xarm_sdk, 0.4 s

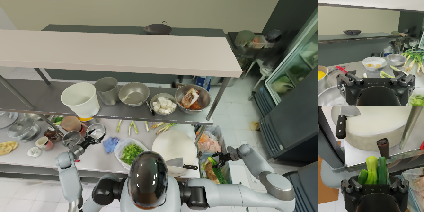R 287 -447 77, 2 56 -83, 97 -22 -12, 86. L 416 451 243, 88 -39 -27, -40 -91 1, 102. Camera -116 -41 1249, 63 3 -77, 5 -100 0
right.set_servo_cartesian([286.5, -447.5, 77.5, -171.9, -32.9, 72.9])
right.set_gripper_position(716)
left.set_servo_cartesian([416.4, 451.3, 242.6, 177.6, -74.2, -21.5])
left.set_gripper_position(850)

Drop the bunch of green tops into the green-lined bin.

right.set_servo_cartesian([297.9, -473.5, 34.7, -171.5, -36.8, 66.5])
right.set_gripper_position(388)
